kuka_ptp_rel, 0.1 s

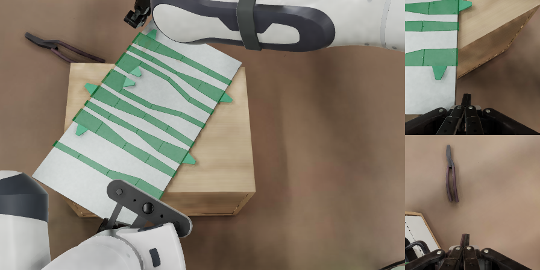R joints 30 38 21 -81 -14 133 -7, 546 50 210, 17 23 -96, 87 -50 3, 1. L joints -12 -19 -73 -144 -2 150 -54, 107 23 206, 32 -18 -93, -50 -87 0, 0. Camera 0 1 917, 38 -10 -92, -2 -100 10

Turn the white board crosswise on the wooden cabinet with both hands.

R: PTP_REL {A1 -0.09, A2 -0.18, A3 0.00, A4 -0.26, A5 0.10, A6 -0.04, A7 0.03}
R: GRIP(0.3)
L: GRIP(0.3)
